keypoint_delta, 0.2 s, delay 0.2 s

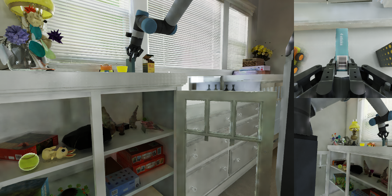R -98 -142 1100, -28 87 41, 83 0 56, 18. Camera 349, 0 11 99, 100 2 0

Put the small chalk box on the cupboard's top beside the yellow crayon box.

R500513500516499511485499490
